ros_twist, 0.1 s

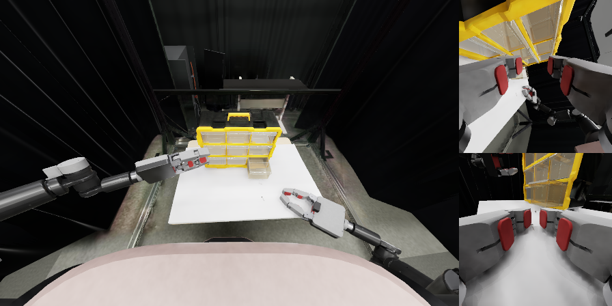R 364 -286 23, 56 82 -8, 83 -56 1, 24. L 459 98 223, 44 -90 -9, -24 -21 95, 61. Base. Camera 78 -1 675, 66 -1 -75, -1 -100 0

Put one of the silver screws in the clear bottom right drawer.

right_twist: {linear: {x: 0.007, y: 0.011, z: -0.002}, angular: {x: 0.00, y: 0.00, z: 0.00}}
right_gripper: {position: 0.026}
left_twist: {linear: {x: 0.000, y: 0.000, z: 0.000}, angular: {x: 0.00, y: 0.00, z: 0.00}}
left_gripper: {position: 0.060}
cmd_vel: {linear: {x: 0.000, y: 0.000}, angular: {z: 0.00}}
